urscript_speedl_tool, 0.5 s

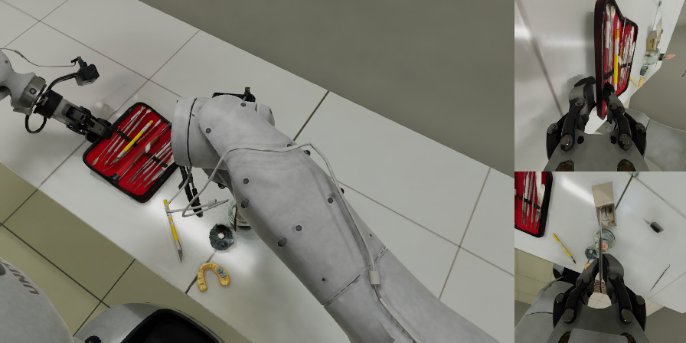R -30 569 282, 2 97 26, 100 0 -8, 5. L -346 695 468, 72 68 -14, 59 -71 -39, 13. Camera 733, 0 88 47, 100 0 0

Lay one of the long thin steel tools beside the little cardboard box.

speedl(in_tool([0.024, -0.124, 0.176, 0.02, 0.00, -0.05]), a=5) # right
rq_move(255) # right
speedl(in_tool([0.000, 0.000, 0.000, 0.00, 0.00, 0.00]), a=5) # left
rq_move(236) # left
